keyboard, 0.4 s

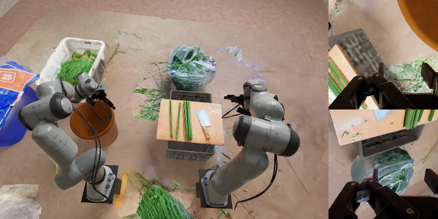R 491 1044 660, -43 75 50, -86 -51 3, 74. L -394 1166 654, 46 85 -25, -62 51 60, 60. Camera 1638, 1 88 48, 100 -2 0

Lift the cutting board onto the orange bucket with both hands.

R> d13 f53 s18 j12 x10 L> d52 r10 s24 k1 q7 l7
